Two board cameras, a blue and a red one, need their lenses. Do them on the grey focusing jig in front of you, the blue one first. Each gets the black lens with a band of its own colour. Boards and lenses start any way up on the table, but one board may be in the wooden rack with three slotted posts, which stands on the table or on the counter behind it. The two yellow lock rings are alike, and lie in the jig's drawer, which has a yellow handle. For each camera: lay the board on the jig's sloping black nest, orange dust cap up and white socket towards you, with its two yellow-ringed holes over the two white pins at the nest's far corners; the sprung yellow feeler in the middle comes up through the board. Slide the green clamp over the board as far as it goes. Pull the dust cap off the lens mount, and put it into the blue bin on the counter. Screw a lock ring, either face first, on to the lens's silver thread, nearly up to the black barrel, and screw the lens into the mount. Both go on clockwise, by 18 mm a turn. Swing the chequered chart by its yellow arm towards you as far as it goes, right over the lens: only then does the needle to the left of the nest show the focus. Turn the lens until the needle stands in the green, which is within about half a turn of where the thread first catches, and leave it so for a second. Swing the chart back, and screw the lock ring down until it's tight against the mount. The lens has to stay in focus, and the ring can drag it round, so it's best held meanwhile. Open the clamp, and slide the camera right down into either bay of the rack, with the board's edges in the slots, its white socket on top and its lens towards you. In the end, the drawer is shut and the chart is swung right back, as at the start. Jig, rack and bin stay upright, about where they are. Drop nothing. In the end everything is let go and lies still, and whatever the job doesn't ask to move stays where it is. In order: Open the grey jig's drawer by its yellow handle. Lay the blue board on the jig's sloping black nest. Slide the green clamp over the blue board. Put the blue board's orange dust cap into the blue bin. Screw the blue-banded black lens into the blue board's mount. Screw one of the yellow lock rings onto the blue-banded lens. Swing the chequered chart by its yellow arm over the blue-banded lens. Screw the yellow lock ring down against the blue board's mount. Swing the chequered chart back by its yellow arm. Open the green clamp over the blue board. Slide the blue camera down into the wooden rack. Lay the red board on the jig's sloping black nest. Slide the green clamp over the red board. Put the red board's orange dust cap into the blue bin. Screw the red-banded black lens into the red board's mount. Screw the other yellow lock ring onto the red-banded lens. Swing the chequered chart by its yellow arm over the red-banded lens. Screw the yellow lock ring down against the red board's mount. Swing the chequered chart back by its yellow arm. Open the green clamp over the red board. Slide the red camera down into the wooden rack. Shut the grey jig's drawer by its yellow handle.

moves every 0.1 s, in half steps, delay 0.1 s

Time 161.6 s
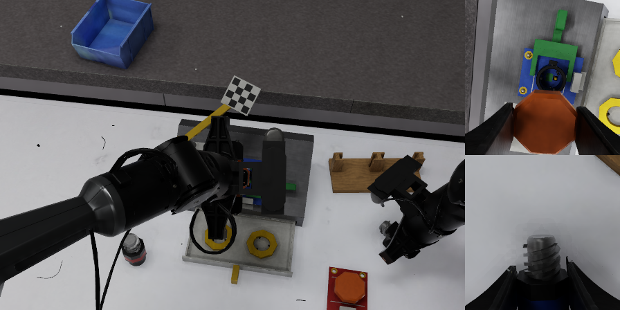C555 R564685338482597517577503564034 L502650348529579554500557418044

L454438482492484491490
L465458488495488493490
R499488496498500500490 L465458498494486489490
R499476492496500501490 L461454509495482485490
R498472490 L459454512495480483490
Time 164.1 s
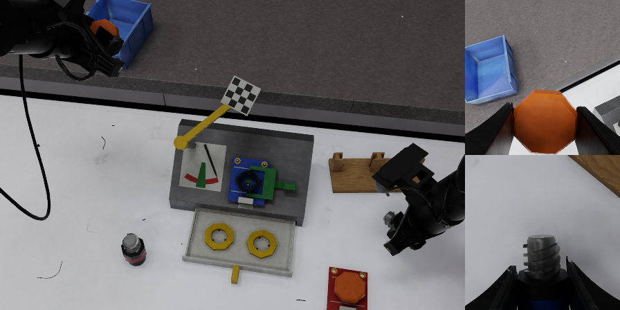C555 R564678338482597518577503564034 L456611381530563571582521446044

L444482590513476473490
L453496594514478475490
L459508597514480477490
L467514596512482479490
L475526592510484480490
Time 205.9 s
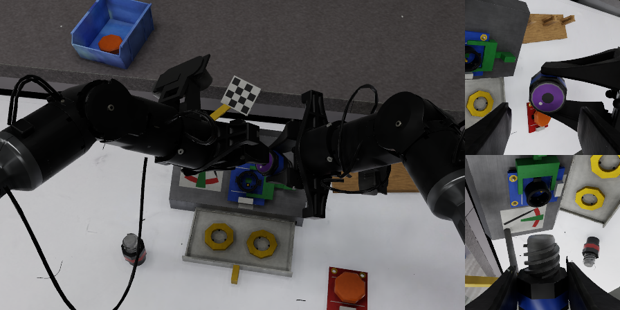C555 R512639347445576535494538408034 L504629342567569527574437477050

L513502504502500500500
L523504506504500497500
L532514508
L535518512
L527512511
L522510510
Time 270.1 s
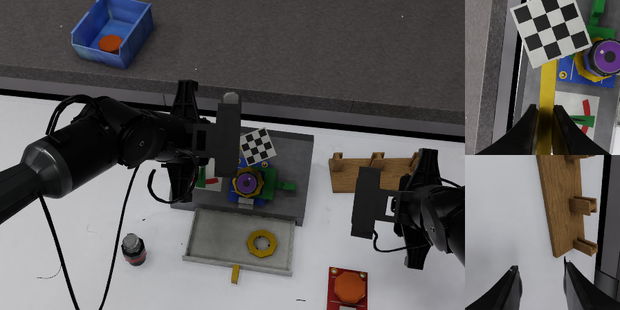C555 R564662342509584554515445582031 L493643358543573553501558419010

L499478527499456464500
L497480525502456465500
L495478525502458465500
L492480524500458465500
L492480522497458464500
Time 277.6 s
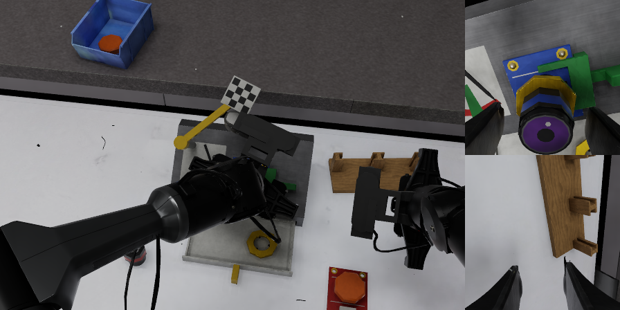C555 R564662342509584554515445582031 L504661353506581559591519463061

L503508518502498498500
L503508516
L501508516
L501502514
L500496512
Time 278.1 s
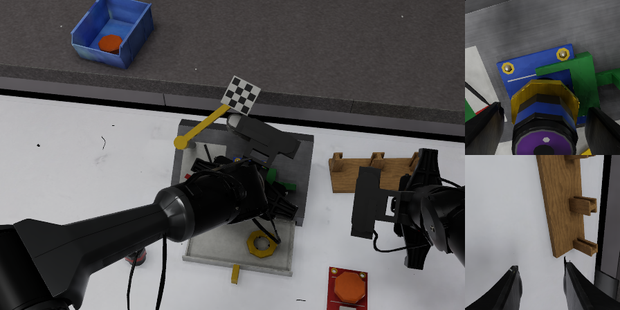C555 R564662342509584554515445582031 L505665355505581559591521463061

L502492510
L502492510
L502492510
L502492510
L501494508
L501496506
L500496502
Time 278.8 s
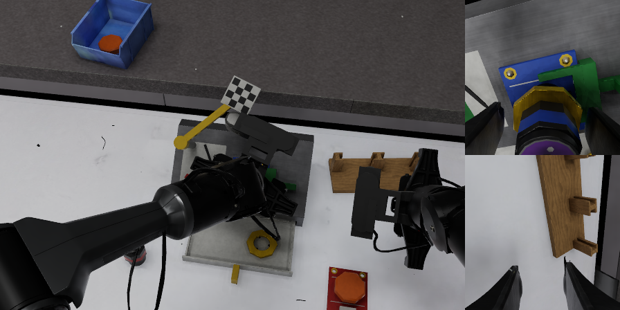C555 R564662342509584554515445582031 L505664356506580559591519464061

hold
hold
hold
L500498500498500500476
L500500500498500500476
L500500500498500500487
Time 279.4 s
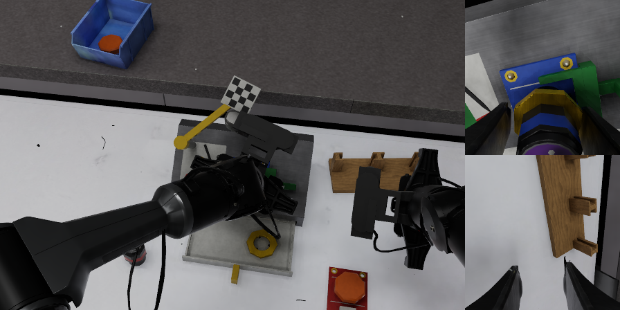C555 R564662342509584554515445582031 L505664356507580559591519464051

L498502498498500502492
L498502498498500502492
L498502498500500502492
hold
hold
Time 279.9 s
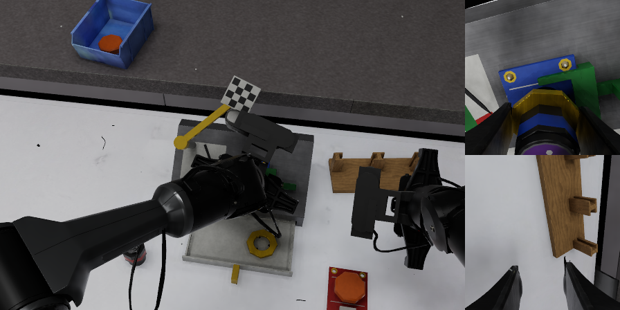C555 R564662342509584554515445582031 L505664356507580559592518464046

L498502500503522518490
L500502500506546533490
L500502500509564545490
L502502500509568549490
L502502500510570551490
L502502500510570551490
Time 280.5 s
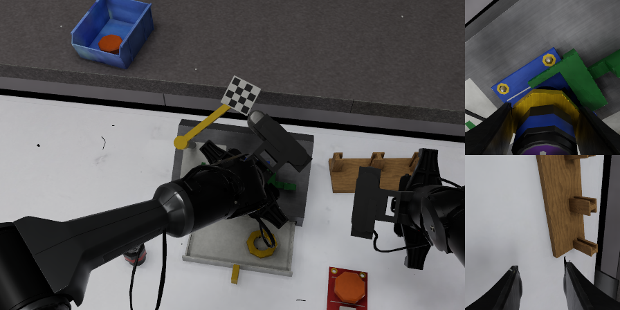C555 R564662342509584554515445582031 L506664356508580559568539438046

L502502500510570551490
L504502497510570551490
L504502497510572553490
L502502500513576557490
L500502500511562547490
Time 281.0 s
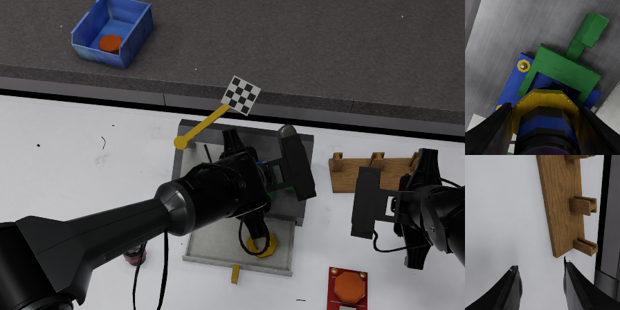C555 R564662342509584554515445582031 L506664356510581558526554420046

L500502500509552539490
L500502500510544533490
L500502500510540531490
L500502500510538531490
L500502500509538529490
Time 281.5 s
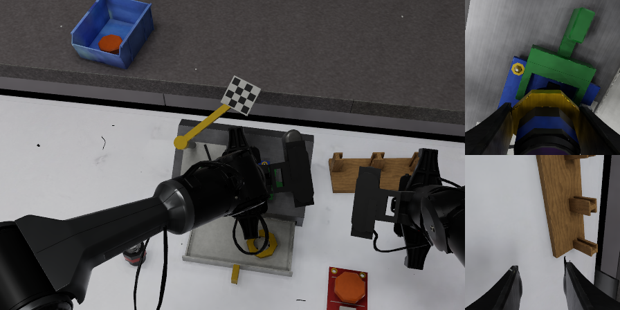C555 R564662342509584554515445582031 L507664356511581557516556418046

L500502500509536529490
L500502500509534527490
L500502500506530523490
L500500500506526521490
L500502500505524517490
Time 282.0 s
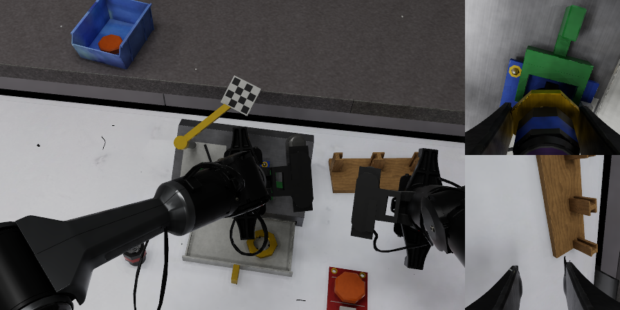C555 R564662342509584554515445582031 L507664356511581558508557418046

L500502500505520515490
L500502500502516512490
L498500500502512510490
L498500500501510508490
L500500500501506506490
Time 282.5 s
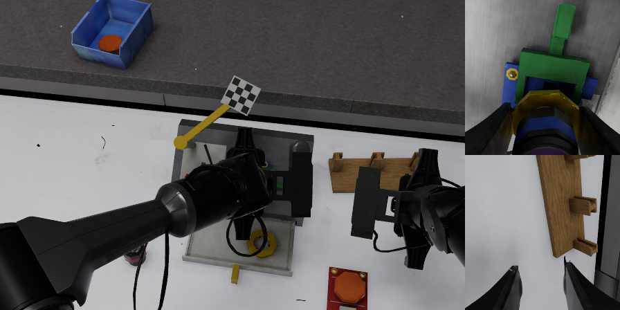C555 R564662342509584554515445582031 L507664356511580558500559419047

L500500500501506504490
L498500500501504504490
L498502502498488490490
L498502502494470477490
L498502502491452463490
L498502502488432449490
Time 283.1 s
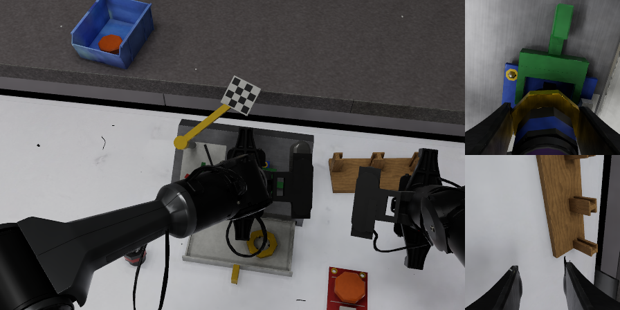C555 R564662342509584554515446582031 L507664356511580559499559420047

L497502505486416436490
L497502505481400422490
L496502503477390413490
L494500501476380405490
L492500501473374399490
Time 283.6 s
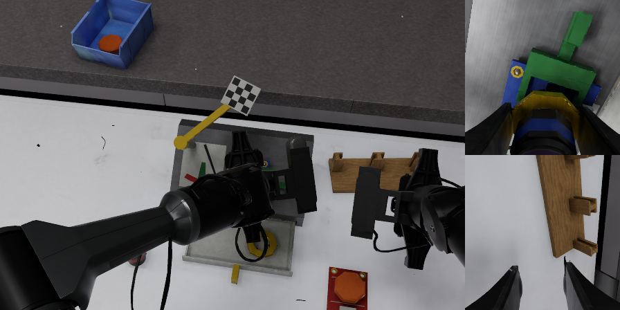C555 R564662342509584554515446582031 L507664356509577563516561422046

L492500501471358387490
L492500501469364392490
L492500501471372398490
L492500501472384406490
L492500500475400419490
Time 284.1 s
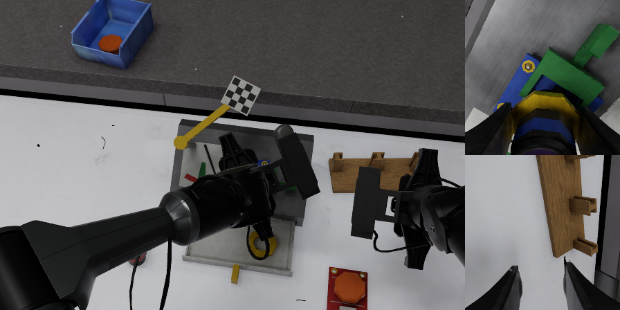C555 R564662342509584554515446582031 L507664356508577563546553429046

L494502499478424437490
L494502499483444452490
L494502499484450458490
L494500499484450458490
L496500499484452460490
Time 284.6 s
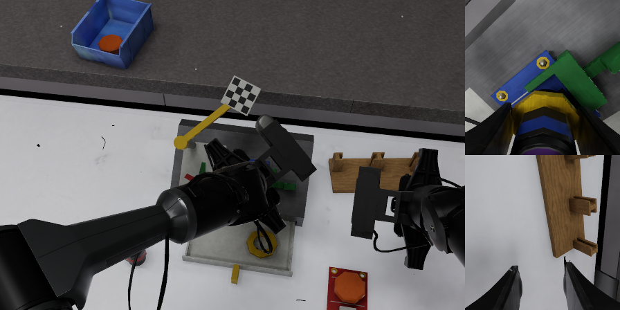C555 R564662342509584554515446582031 L506664356508578562565543438046

L496502499485454462490
L496502499488460468490
L496502499491466475490
L498502498492470481490
L498502498495476485490
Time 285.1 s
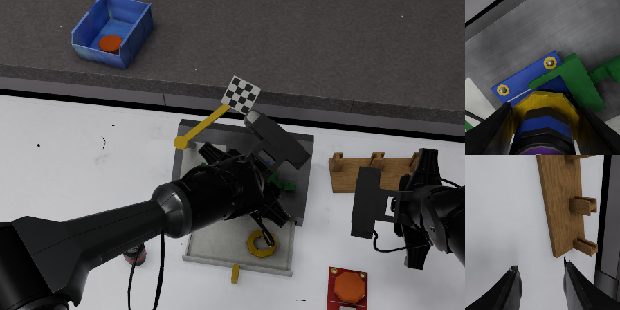C555 R564662342509584554515446582031 L506664356510580560576533444046

L498502500495480487490
L500502500496484491490
L500500500499488492490
L500502500499492496490
hold
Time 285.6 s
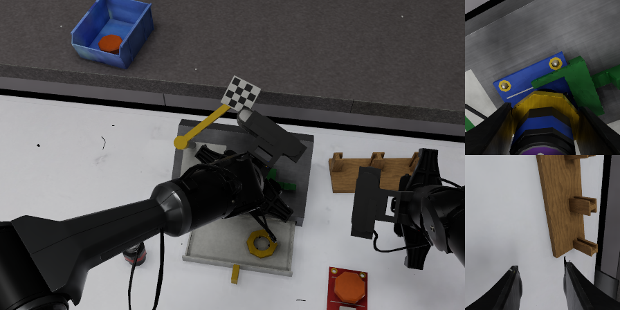C555 R564662342509584554515446582031 L506664356509580559583527450046

hold
hold
hold
L500502500503522516490
L502502500506542529490
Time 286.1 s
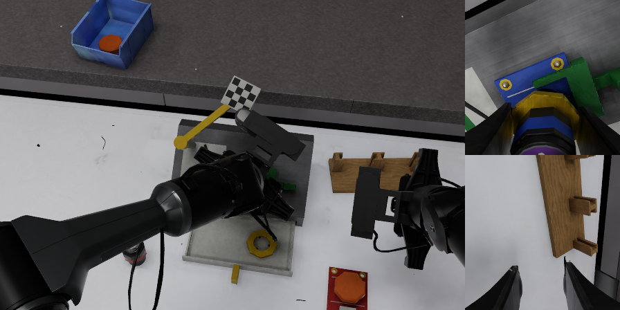C555 R564662342509584554515446582031 L505664356509580559583527451046

L502502500508558541490
L502504498509562545490
L502504498507564546490
L504504497507566548490
L504504497508570551490
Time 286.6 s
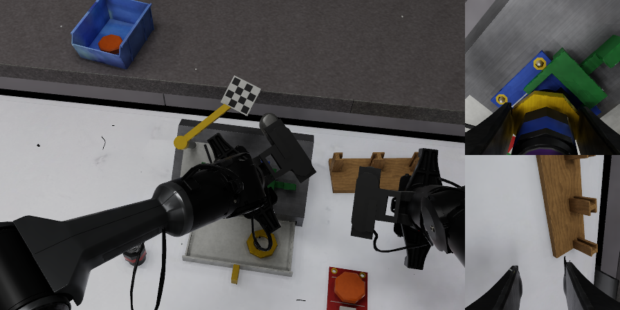C555 R564662342509584554515446582031 L506664356510580559554546429046

L503504495508574553490
L501504496510576553490
L501504496510578555490
L502504498509566547490
L500504498507554539490
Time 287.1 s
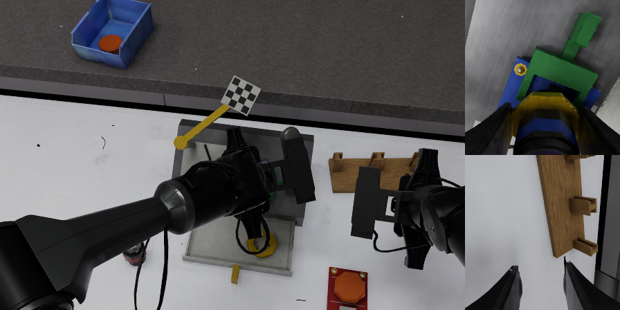C555 R564662342509584554515446582031 L507664356511581557520555419046

L500504498508546533490
L500504498508542531490
L500504498508540531490
L500504498508540529490
L500504498508538529490
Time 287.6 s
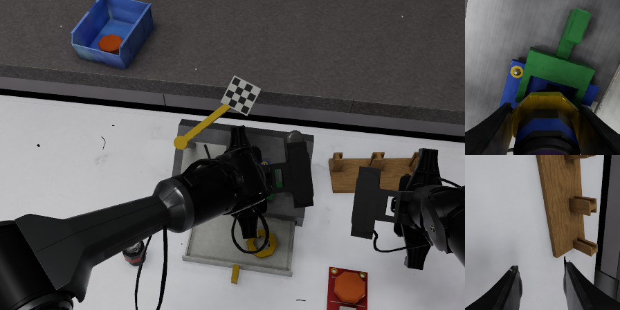C555 R564662342509584554515446582031 L507664356512581557513555418046

L500502498507536527490
L500502498506532523490
L500502498506528521490
L500502498506526519490
L500502500505522517490
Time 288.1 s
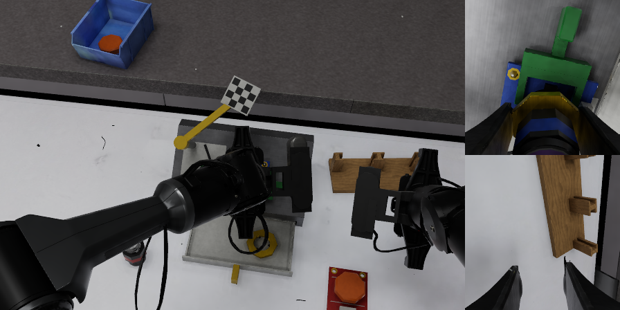C555 R564662342509584554515446582031 L507664356512581557505557418046

L500502500505520513490
L500502500502516512490
L500502500502512510490
L500502500501510506490
L500500500501508504490
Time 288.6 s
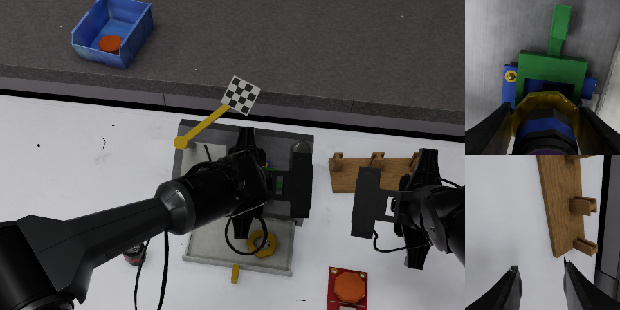C555 R564662342509584554515446582031 L507664356512581557497558419047

L500500500501506504490
L498502500497480486490
L498502500494456469490
L500500502491434451490
L498500502486412436490
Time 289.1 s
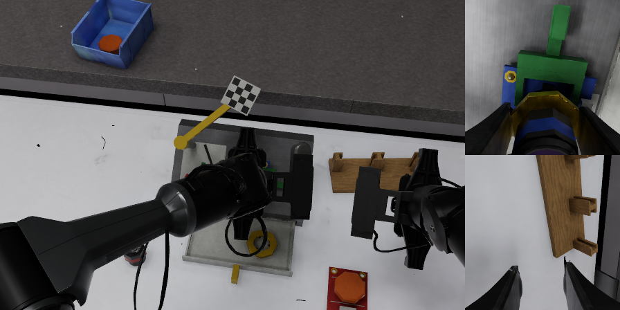C555 R564662342509584554515446582031 L507664356511580558496559419047

L496498503481392420490
L498498500476378407490
L498498500474368397490
L498496500473358387490
L498496502471364391490
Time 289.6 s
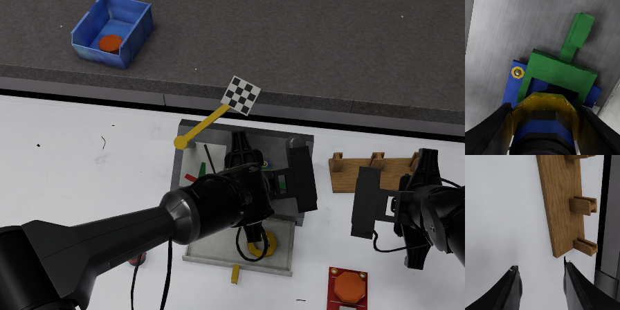C555 R564662342509584554515446582031 L507664356510578562517560422046

L498496502472370395490
L498496502473378401490
L498496500475390411490
L498496500477408423514
L498496500480430439511
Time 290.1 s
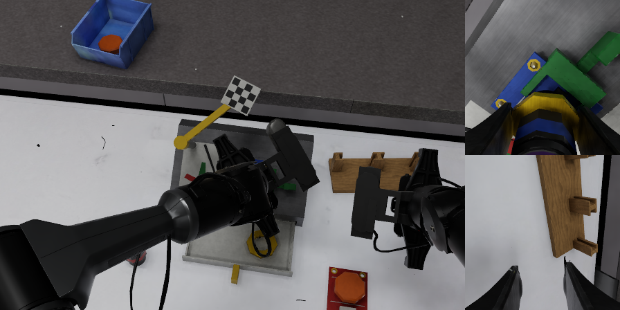C555 R564662342509584554515446582031 L506664356508578562555548432047

L502496500485446452507
L509482506489452453500
L514476510491454453500
L514476510491454455500
L511472502491446453500
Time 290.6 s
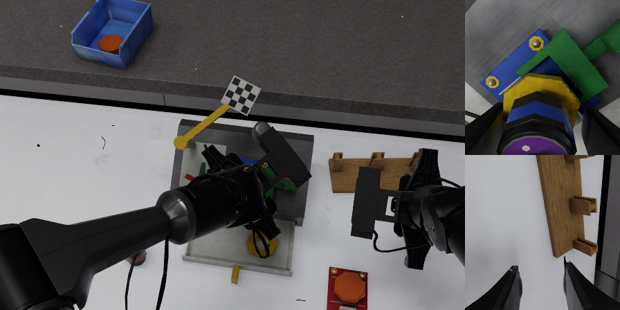C555 R564662342509584554515446582031 L504667355506581559565542436056

L509470494493442452500
L504466487493442454500
L503458485494446456500
L504466487495456464500
L506478489497466472500
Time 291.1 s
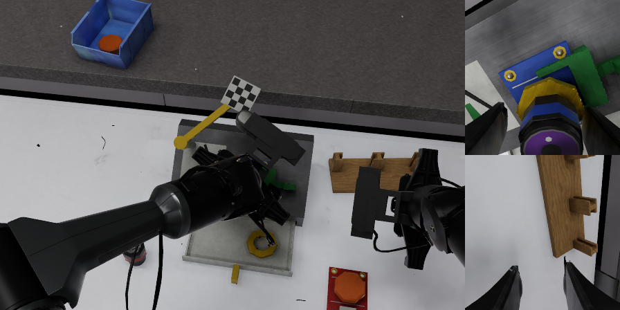C555 R564662342509584554515446582031 L504663355506581559582530451056

L505488493496470476500
L507492493496474478500
L507492495496474478500
L507492495498474478500
L507492495498476478500
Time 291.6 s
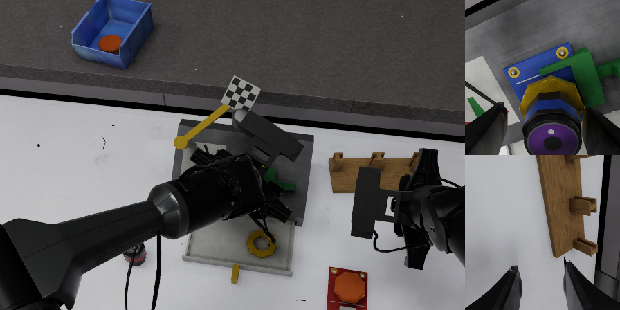C555 R564662342509584554515446582031 L504662354506581559585527454056

L506494497497478482500
L502498500497484486500
L502500500498486488500
L502500500498490490500
L502500500499492494500
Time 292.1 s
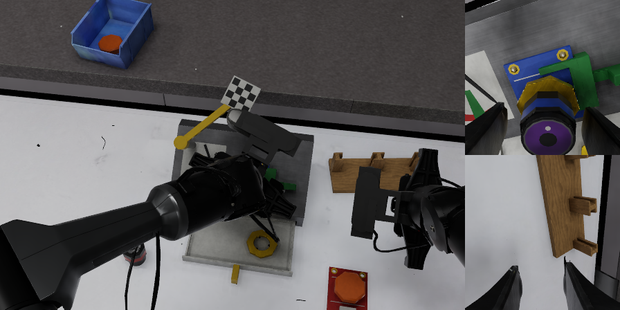C555 R564662342509584554515446582031 L504661354506581559589521461056

hold
hold
hold
hold
L502500500499498496500
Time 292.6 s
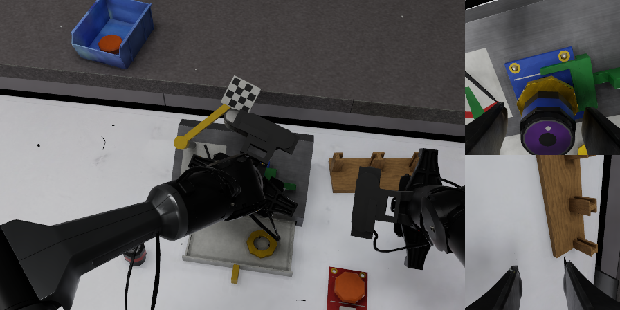C555 R564662342509584554515446582031 L504661354506581558591519463056

L502498500499492492500
L502498500499494492473
L500498500499496494473
L500498500502500498485
L500498502502500498495
L500498502502500500495
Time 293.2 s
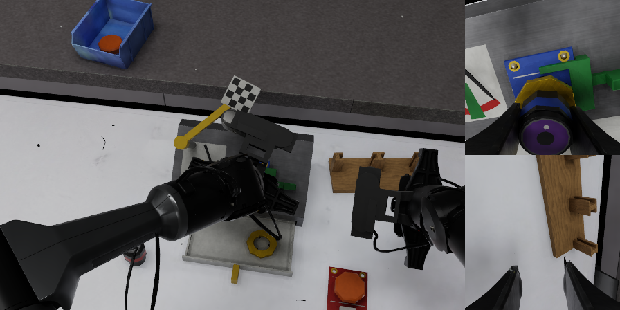C555 R564662342509584554515446582031 L504661353507581558593516466034

L500498500500500500495
L500498500501510506505
L500500502505520513500
L500500502506526519500
L500500502504530522500
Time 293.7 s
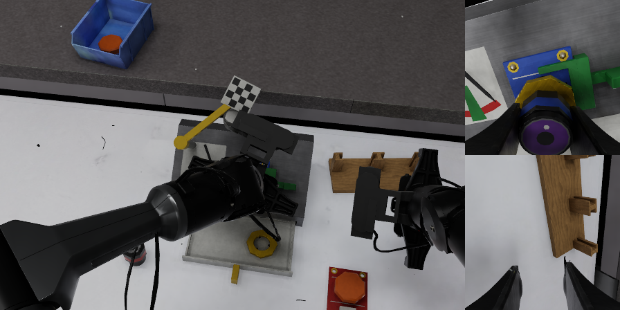C555 R564662342509584554515446582031 L504661353507581558591518464034

L500500502504530522500
L500500502504530522500
L500500502503520514500
L502500502501510508500
hold
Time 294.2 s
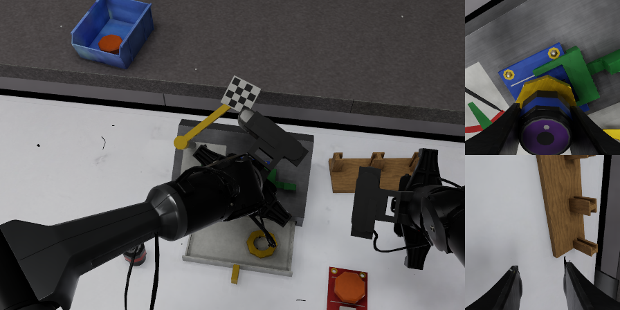C555 R564662342509584554515446582031 L505661353508580559579531448034

hold
L502500500500502500522
L502500500500502500522
L502500500500502500514
hold
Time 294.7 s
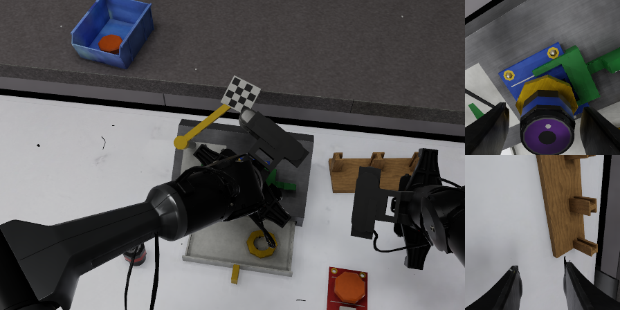C555 R564662342509584554515446582031 L505661353508580559579531447054

hold
hold
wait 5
L499500504499488492506
L497502507497476484506
L498504509496468476500
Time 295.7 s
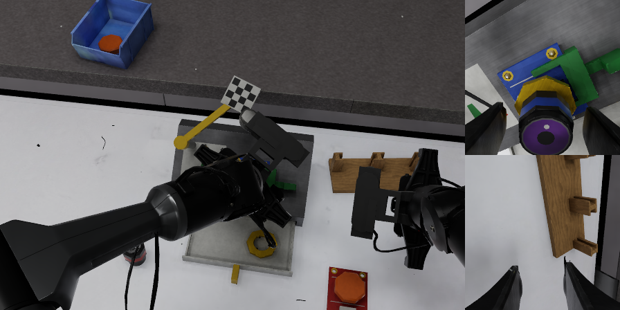C555 R564662342509584554515446582031 L505661353508580559580530448059

L498504509495464474500
L498506509495464474500
L498508509496464476500
L498510513496468478500
L497512515497472482500
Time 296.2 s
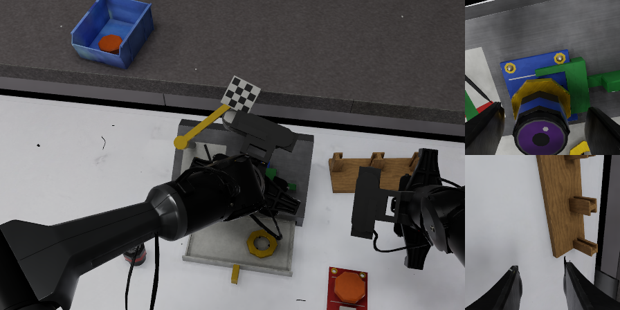C555 R564662342509584554515446582031 L505661353509581558593515465061

L497516517498482490500
L495520517499490496500
L495522517
L494516513
L494512511
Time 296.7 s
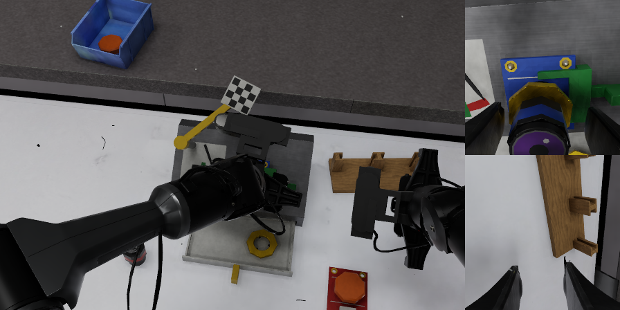C555 R564662342509584554515446582031 L506663355508581558597507476061

L494508509
L494508509
L494508509500498502477
L494508509500498502477
L493504507500498502487
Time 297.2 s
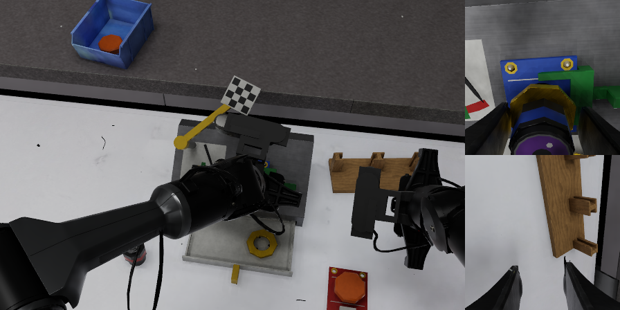C555 R564662342509584554515446582031 L505664355508581558597507476051

L498506502500500502493
L498504502500500502492
L498504502500500502492
L498504502
L498504502
L498504502503520516490
L498504502506540529490
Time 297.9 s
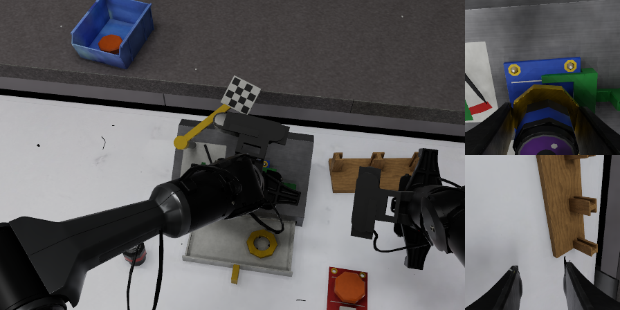C555 R564662342509584554515446582031 L505663356508581558597507477046

L500504502508556543490
L500504502509564547490
L500504502512570551490
L502504502512576555490
L504504499511566547490
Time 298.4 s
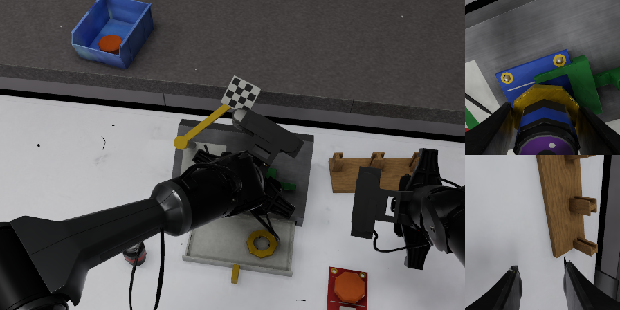C555 R564662342509584554515446582031 L505663356508581558585525453046

L504504499509554539490
L502506502510546533490
L502504502510542531490
L502504502510540531490
L502506502509540529490
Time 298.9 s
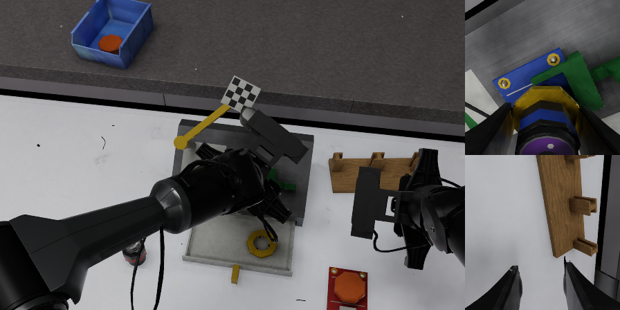C555 R564662342509584554515446582031 L505663356509582557579530446046

L502504502509538529490
L502504502509538529490
L502504502509536527490
L502504500509534525490
L502504500508534523490
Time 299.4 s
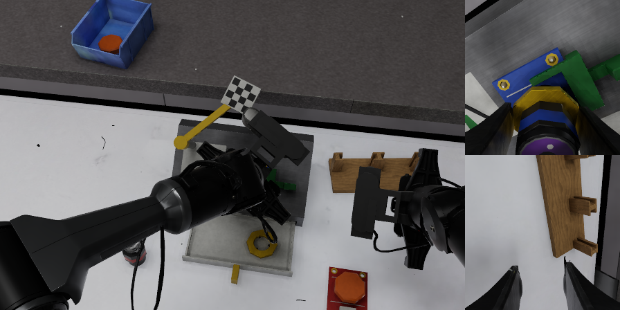C555 R564662342509584554515446582031 L505663356509581557577531444046

L502504500506532523490
L500504500506530521490
L500504500506530521490
L502504500506528521490
L500504500506526519490
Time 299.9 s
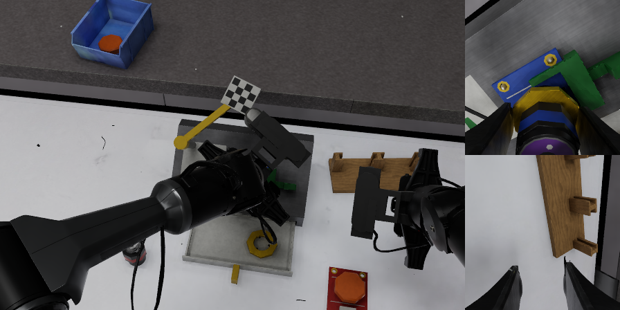C555 R564662342509584554515446582031 L505663356509581558575533442047

L500504500505526517490
L500504500505524517490
L500508502507536527490
L500510502509548537490
L500510502509544535490
